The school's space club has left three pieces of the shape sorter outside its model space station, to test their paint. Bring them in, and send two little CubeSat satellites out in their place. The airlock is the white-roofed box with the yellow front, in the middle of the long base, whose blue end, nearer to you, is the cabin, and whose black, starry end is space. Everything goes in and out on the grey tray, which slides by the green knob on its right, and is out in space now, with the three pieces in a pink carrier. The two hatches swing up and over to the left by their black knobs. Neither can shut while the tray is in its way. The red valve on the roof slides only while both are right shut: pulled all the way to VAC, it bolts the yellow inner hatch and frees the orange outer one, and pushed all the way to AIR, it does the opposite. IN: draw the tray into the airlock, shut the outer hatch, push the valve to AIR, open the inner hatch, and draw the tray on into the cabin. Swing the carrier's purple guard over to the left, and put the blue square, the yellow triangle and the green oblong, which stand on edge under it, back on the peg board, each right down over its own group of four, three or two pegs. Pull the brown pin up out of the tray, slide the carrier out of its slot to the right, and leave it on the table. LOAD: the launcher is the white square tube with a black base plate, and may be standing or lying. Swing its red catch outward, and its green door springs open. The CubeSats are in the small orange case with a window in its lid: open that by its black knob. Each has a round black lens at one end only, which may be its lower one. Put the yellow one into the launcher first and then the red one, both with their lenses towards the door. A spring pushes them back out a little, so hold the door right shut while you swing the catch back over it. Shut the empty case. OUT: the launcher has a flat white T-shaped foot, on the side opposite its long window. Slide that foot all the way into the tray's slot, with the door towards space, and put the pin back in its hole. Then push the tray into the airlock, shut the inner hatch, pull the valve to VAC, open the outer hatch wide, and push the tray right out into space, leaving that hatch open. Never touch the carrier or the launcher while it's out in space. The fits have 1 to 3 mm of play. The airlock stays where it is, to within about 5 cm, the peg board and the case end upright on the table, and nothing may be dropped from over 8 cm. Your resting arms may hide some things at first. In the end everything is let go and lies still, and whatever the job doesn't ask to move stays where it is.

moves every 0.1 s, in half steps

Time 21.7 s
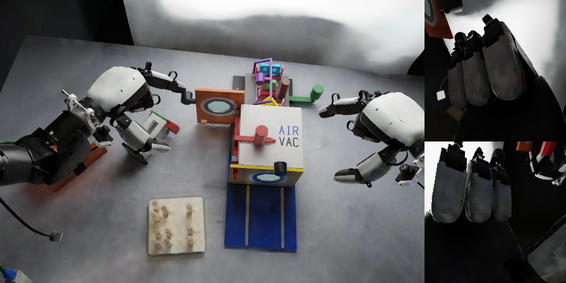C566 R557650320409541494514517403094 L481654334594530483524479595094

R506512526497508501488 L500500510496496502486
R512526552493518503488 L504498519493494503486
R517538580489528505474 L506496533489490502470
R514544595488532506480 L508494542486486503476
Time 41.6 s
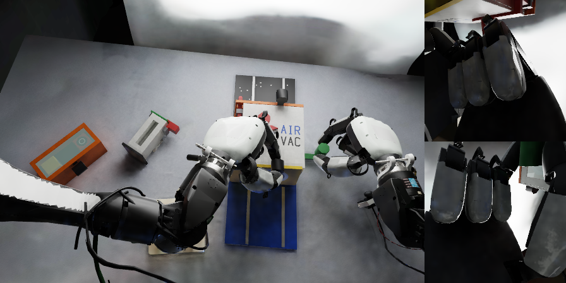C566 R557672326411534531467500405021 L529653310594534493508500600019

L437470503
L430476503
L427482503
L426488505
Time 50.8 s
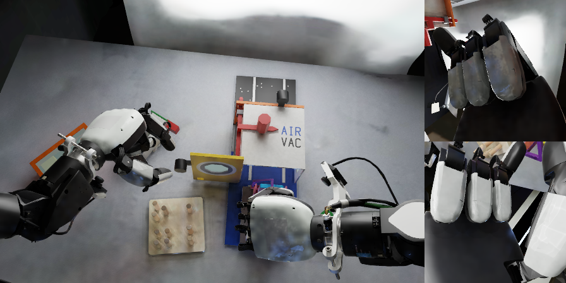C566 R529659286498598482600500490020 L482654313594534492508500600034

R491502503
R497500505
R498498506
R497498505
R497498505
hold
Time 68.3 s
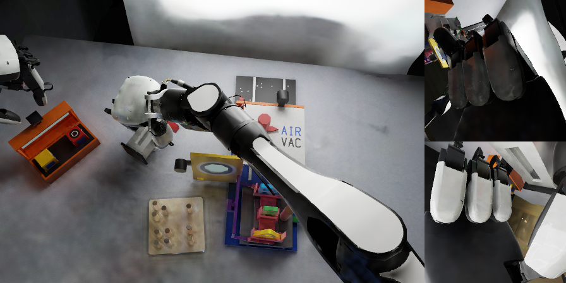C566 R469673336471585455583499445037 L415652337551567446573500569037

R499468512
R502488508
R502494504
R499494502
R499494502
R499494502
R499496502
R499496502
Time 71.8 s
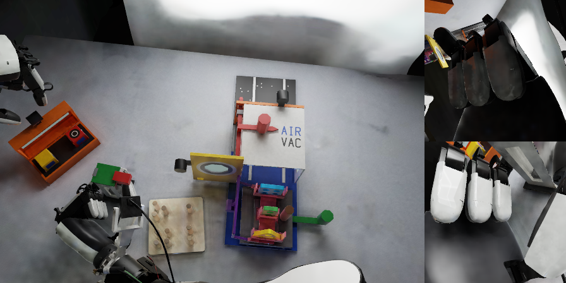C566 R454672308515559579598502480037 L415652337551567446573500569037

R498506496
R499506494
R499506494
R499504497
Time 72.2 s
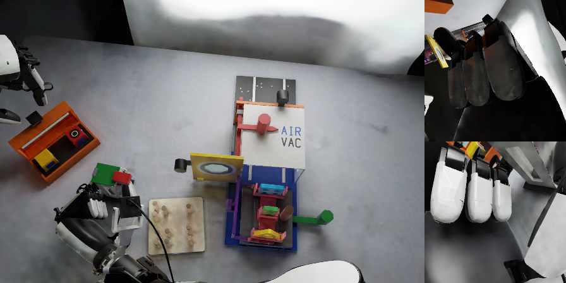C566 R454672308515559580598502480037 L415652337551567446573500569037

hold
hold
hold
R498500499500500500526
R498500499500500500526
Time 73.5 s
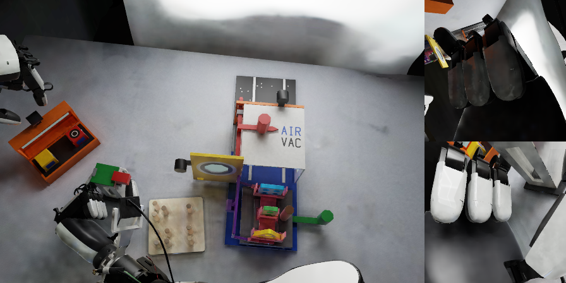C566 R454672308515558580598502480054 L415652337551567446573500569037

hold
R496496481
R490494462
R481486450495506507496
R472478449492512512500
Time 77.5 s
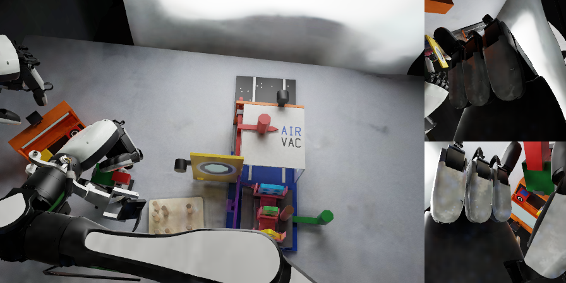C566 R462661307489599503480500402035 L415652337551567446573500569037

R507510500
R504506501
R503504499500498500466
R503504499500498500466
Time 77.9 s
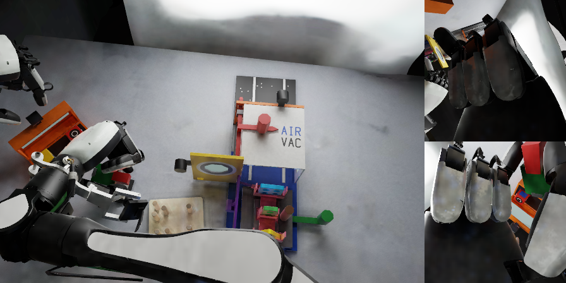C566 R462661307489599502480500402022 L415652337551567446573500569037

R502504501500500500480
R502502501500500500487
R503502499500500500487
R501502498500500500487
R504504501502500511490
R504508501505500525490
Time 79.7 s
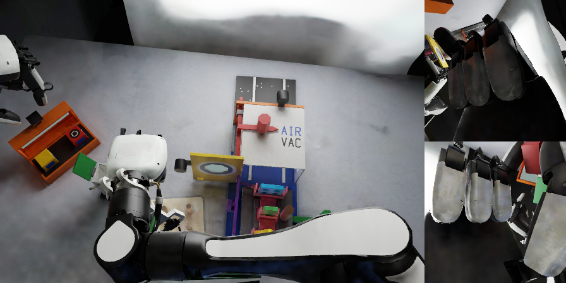C566 R463664308430570515480501402016 L415652337551567446573500569037

R508504498
R504504498
R504502498
R504502498
R502504497
R502502497
R502502497
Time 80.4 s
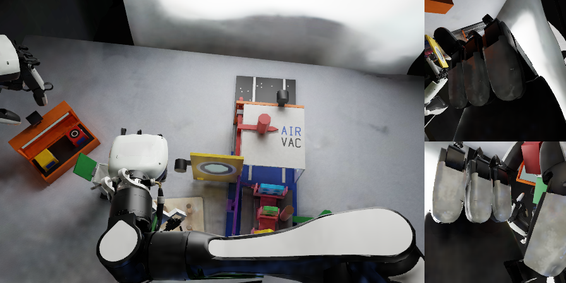C566 R463664308430570515481501402016 L415652337551567446573500569037

hold
hold
hold
R501502498498500499522 L499492494505498506500
R501502498498500499522 L499484487511498512500
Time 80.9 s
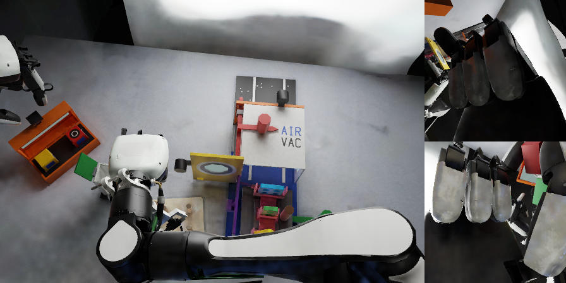C566 R464665307430570514481500402019 L415652337549570449573499569037

R500502500500500500517 L504474476517498521505
R495494507504500501511 L508468474527498528505
R502468508504500501508 L514474469530496533506
R509450504502502501506 L516486463532496534506
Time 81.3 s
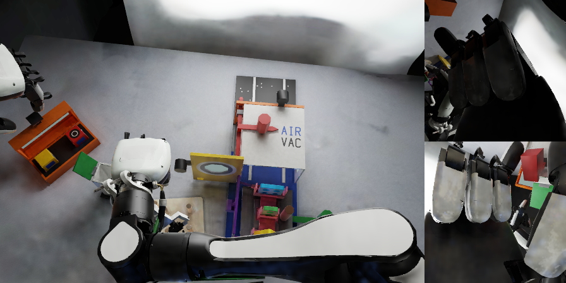C566 R465665306431571513480498402028 L414651333532588466573499568039

R536432501503504502505 L518504459532494534507
R562424502503508502505 L518518459532494532506
R590426499502514501505 L520532458528494529506
R607426501503518502505 L519546455525494527505
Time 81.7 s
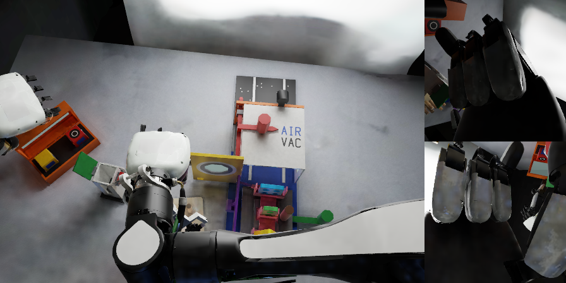C566 R475653304431571516475498403029 L416655327508599491573501568041

R615428499503518502500 L519562455525494524505
R622430497501518503500 L518576456524494522500
R626438497501520503500 L517574458514494512500
R630442498503522502500 L518568459502494504500
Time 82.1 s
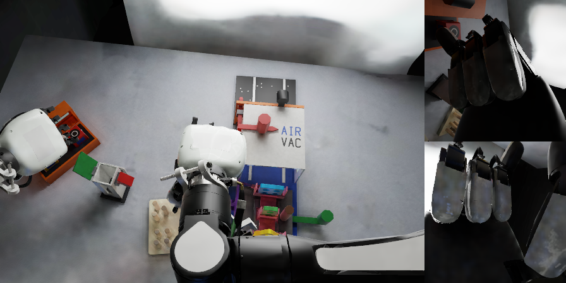C566 R495642301432570522466496406029 L417665322492599508572500569042

R634454496503522502500 L512540476
R635462494501522503500 L508520488
R639476492501522503500 L502506497
R641484490501524503500
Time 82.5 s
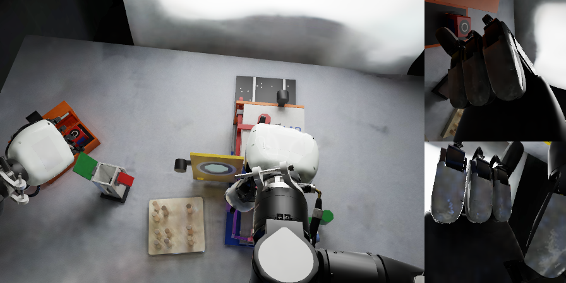C566 R517637299434569529455495411029 L418669320492599507571501570042

R644496488501524503500
R644502488501526503500
R618504492500522500500
R592504493500516500500
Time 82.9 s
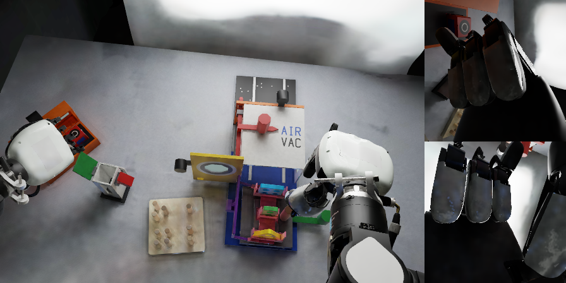C566 R538637297437568537445494417029 L418669320492599507571501570042

R548500497500508500500
R523500499
R507498500
hold
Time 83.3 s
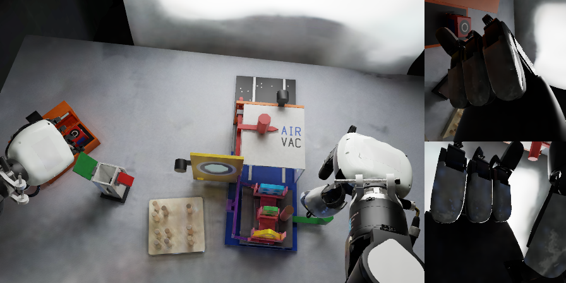C566 R543637296438568539442494418029 L418669320492599507571501570042

hold
L495516507
L489530512
L490534510
L494530505
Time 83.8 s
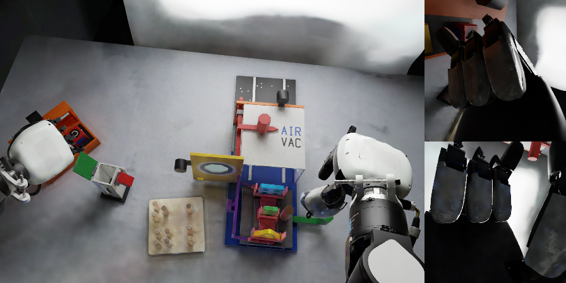C566 R543637296438568538443493418029 L417673322492599508571501570042

L499518502
L499508502
L499500502502500501460
L499498502502500501460
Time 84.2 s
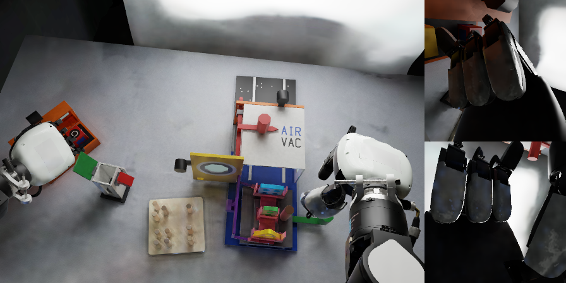C566 R543637296438568538443493418029 L416674322491599508571501570031

L502500501500500500469
L502500501500500500475
L502500501500500500475
L500500500501500498475
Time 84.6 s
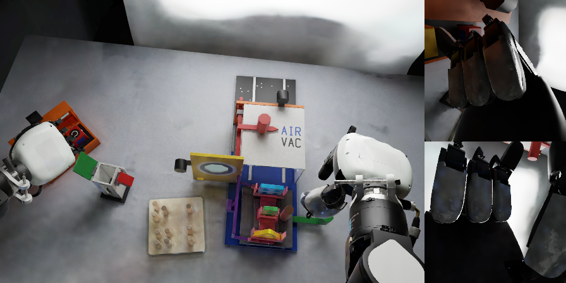C566 R543637296438568538443493418029 L416674322491599508571501570028

L501488498
L501476498
L498456499
L499438502
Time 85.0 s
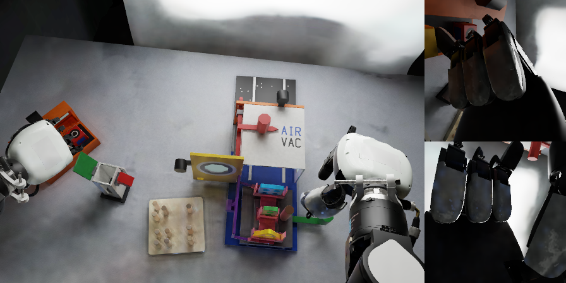C566 R543637296438568538443493418029 L417672321492599507571500571028

L499454504
L498474506
L498490503
hold
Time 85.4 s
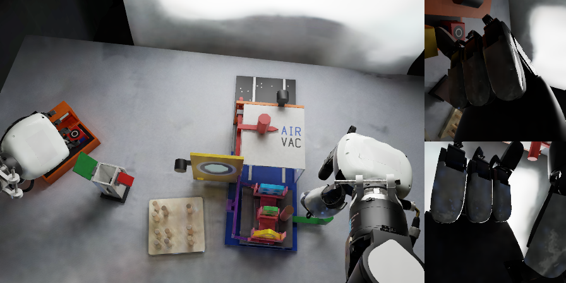C566 R543637296438568538443493418029 L417666322492599509571500570028

hold
hold
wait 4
R479488517500498507506 L512480501494496491490
R458478532499494516506 L523460502488494482490
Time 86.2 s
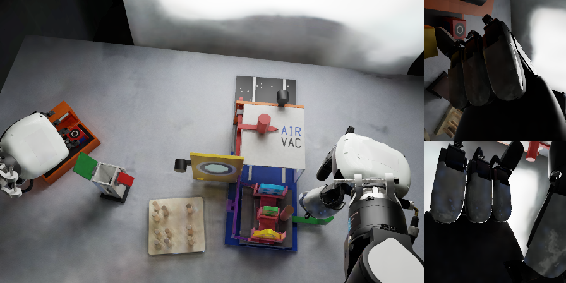C566 R541637297436567537443491418030 L418665320497600503569500572028

R432462553499492526510 L539432507483492471490
R418454565500492532509 L547412516481488465490
R412450571499490533511 L553406522480486462490
R411450569499488533510 L553408525481486460490
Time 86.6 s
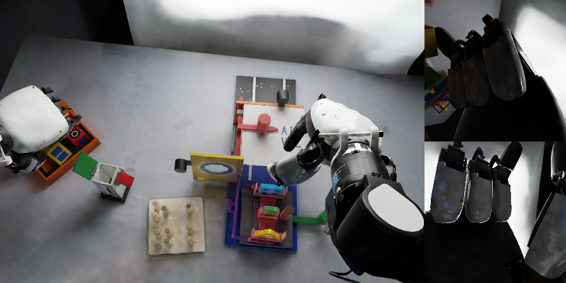C566 R527630307422554532451478416035 L429653320526596486560496580028

R411448569499490533511 L553420522480486462490
R411450569497490532509 L548428521481486465490
R409450568497490532508 L548436521479486464490
R407452567497490532507 L548442519480486462490
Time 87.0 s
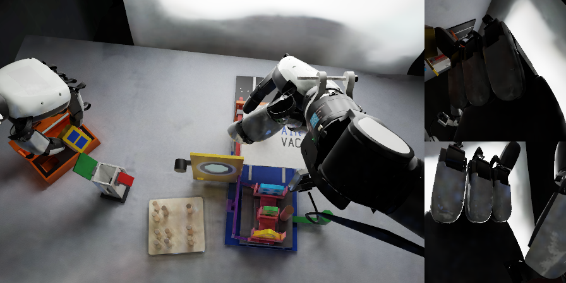C566 R512621319410536525462466414040 L441641321553580472551497586028

R426462554499492526506 L550450520480486462490
R447472538499494519505 L553456515479486464490
R470486518499498509505 L556458517477486462490
R489494509501500503505 L562460516474486460490
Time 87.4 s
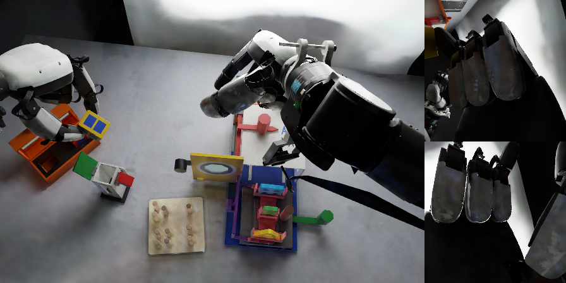C566 R504617325406526522469462413041 L451632321576556466540502592028

R495498504500500500505 L569464516472486456490
L577464515470486452490
L585470508462486449490
L590476507459488447490
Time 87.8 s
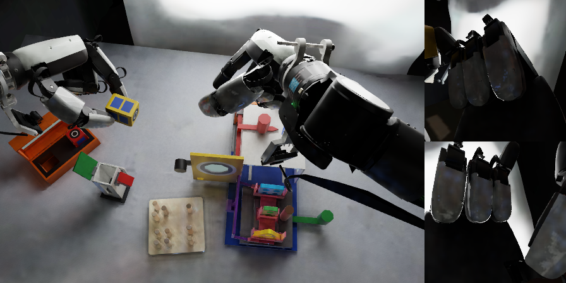C566 R503617325406526522469462413042 L465625324593518467531512594028

L593484503457488446490
L594492502456488448490
L596506498454488446490
L600516496454490446490
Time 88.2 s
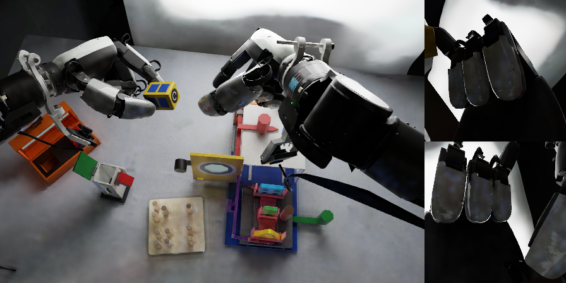C566 R503617325406526522469462413042 L481621325595475479528529592028

L581528493462494459490
L562532492473498472490
L535522495487500486490
L517512497496500495490
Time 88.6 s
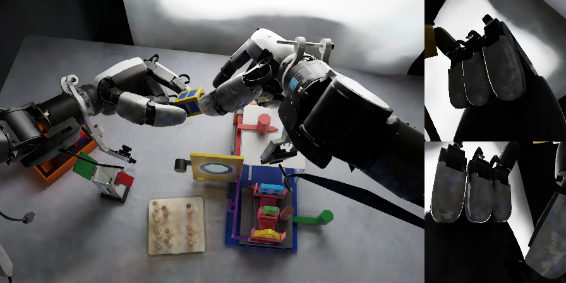C566 R503617325406526522469462413042 L491626324590458487531538587028

L506502499
hold
hold
hold
R492510497
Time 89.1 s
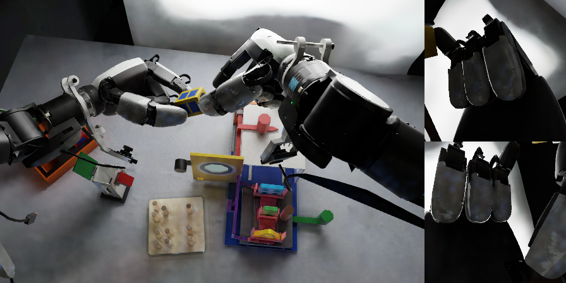C566 R503617325406526522469462413042 L491626324589457487531538587028

R485518497
R482522495
R483522493
R486518493
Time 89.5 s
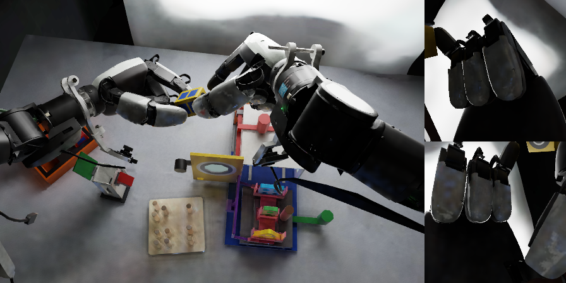C566 R501619325406525523468462413042 L491626324589457487531538587028

R489514495
R488514496
R488516499500500500500
R488516499
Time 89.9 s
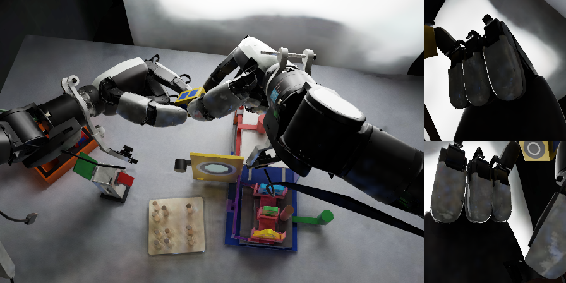C566 R499620325406525523468462413042 L491626324589457487531538587028

R492512497
R495508497
R498504499501500498460
R501502498501500498460
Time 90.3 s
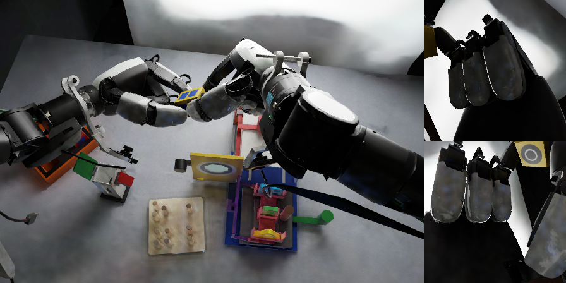C566 R498621325406525523468462413030 L491626324589457487531538587028

R499502497500500500469
R501504498500500500475
R501502498500500500475
R501502498500500500475
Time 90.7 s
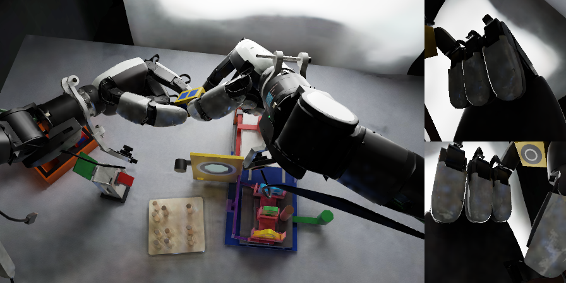C566 R498621325406525523468462413028 L491626324589457487531537587028

hold
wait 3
L500500500500500500523
L500498500501500498523
L500498500501500498519
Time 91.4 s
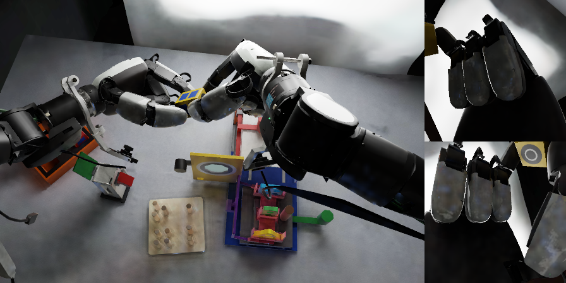C566 R498622325406525524468462413028 L491626324589457487531537588034

L500502500500500500512
L480502508499500502508
L460498516500500500506
L455498530516498499505
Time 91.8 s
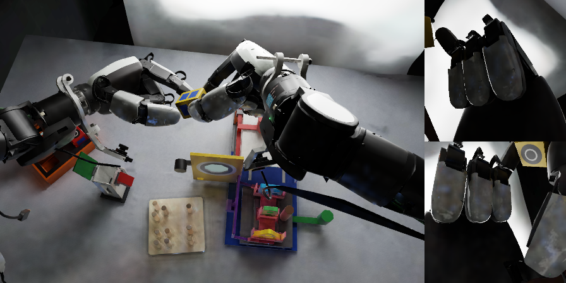C566 R498622325406525524468462413028 L488625326589456486532536587041

L461496539531498497500
L480494550550494498500
L500496549563490500500
R474510492501494481490 L495498545564488506500
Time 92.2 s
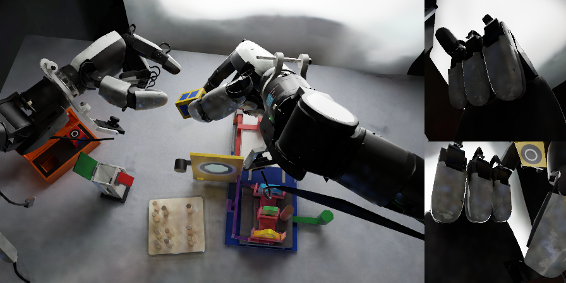C566 R498622325406525524468462413028 L483624334590463477528508596042

R446520482502490465490 L484504540562488516500
R404536470504484449490 L463512535557490534500
R373544458502476441490 L447512531552492544500
R357554450502474438490 L431516525548496550500
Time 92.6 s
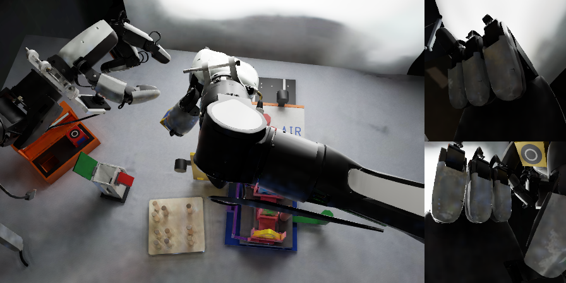C566 R488629322421558518463477410028 L477628341596499472526472592042

R351560448502474438490 L420516525547498555500
R355570446500474437490 L415518521544502560500
R356578444500476437490 L414520516538504561500
R361580445501478440490 L410520513538508561500
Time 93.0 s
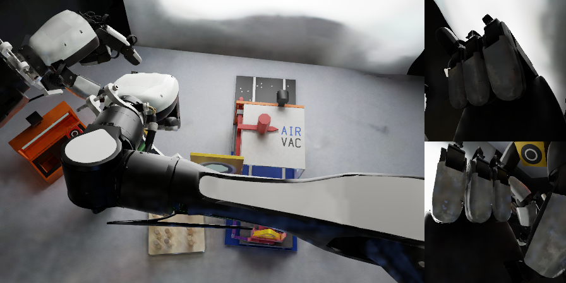C566 R470640317447584511468492406028 L463634344587544476543460581042

R367582442501478442490 L409522512537510562500
R388566447501482457490 L407524511534512563500
R409550452499486470490 L408524509534514563500
R442528465499492487490 L409526508533518562500
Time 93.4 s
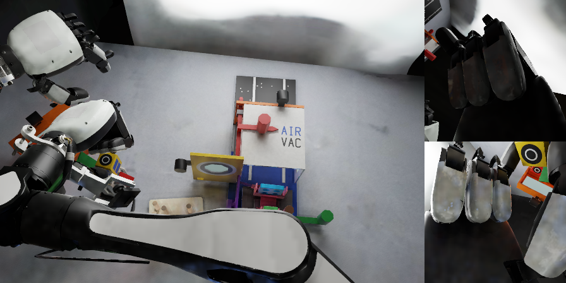C566 R455651311469595507476500403028 L446640346557581484567466566042

R469510481 L412526505531520560500
R492500497 L412528505529522559500
L413530503527524560500
L434522500520518545500
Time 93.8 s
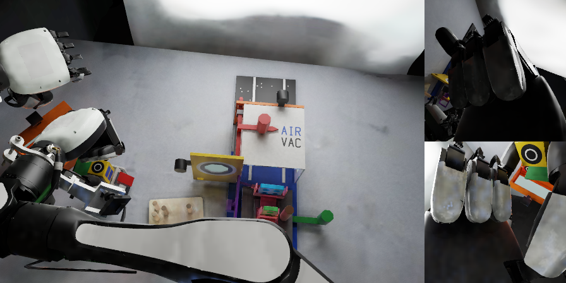C566 R453652309470595507477500403028 L430646347519598497586485549042

L455516498513512531500
L478506500505506513500
L491500499
hold
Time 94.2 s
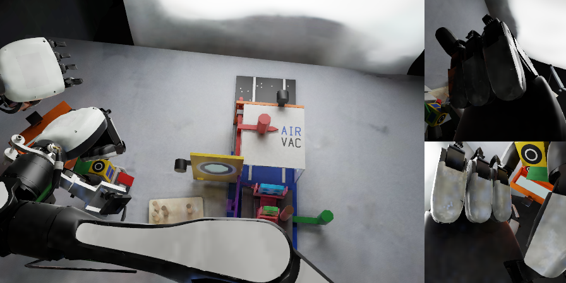C566 R453652309470595507477500403028 L426648346509600500589492545042

hold
hold
hold
R497502501502500501490
R495504504505500503490
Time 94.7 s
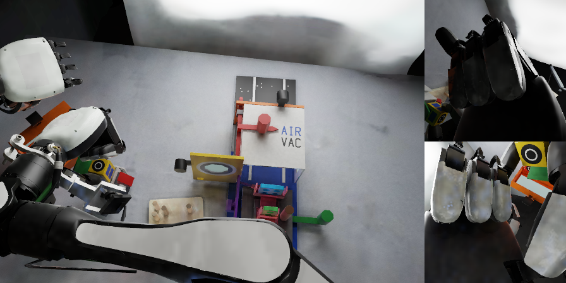C566 R453651310469595509476501403028 L426648346509600500589492544042

R496508502
R498512499
R498518496
R498518496
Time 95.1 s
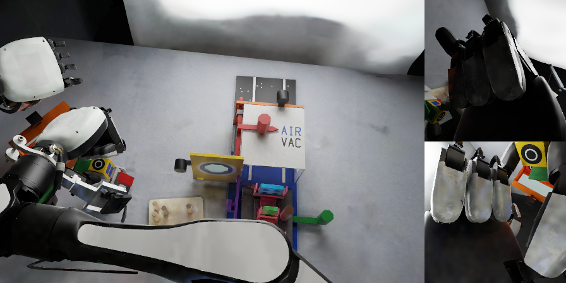C566 R453653311469594510476503403028 L426648346509600500589492544042

R499512497
R498508496
R498508496
R498508496
R498506496
R498506496
R498506496
R499506497
R499506497
R499506497
R499506497
R499504497
R499504497
R499504497
R499504497
R499504497
R499504497
R499504497
R499504497
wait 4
R501492498
R504484498
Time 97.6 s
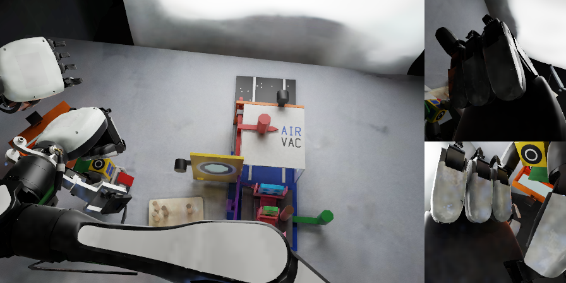C566 R453653311469594511476504403028 L426648346509600500589492544042

R503476499
R503470499
R501470506
R500470514506500499490
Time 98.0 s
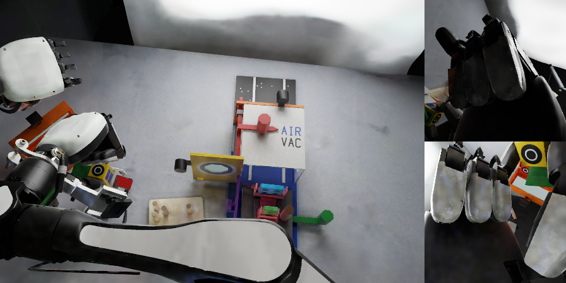C566 R452654308468594506477499403028 L426648346509600500589492544042

R501478516
R501484516507502497490
R503482517508502498490
R503478514508502498490
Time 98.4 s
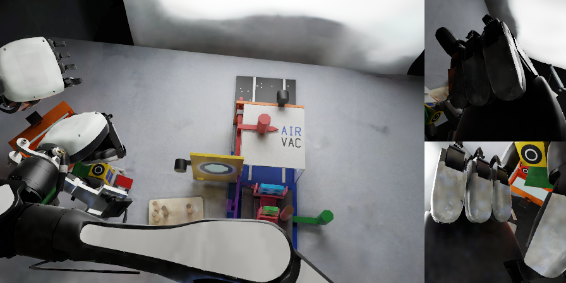C566 R452655309467594506476498403028 L426648346509600500589492544042

R501476513507500497490
R503474514507500497490
R503472514508500498490
R503472514508502498490
R502478511507502497490
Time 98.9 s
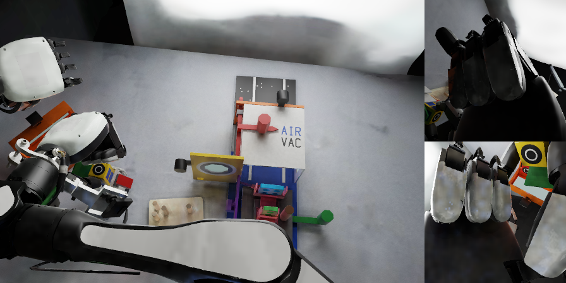C566 R452654309468594507476499403028 L426648346509600500589492544042

R502484508
R498490503
R499496502
hold
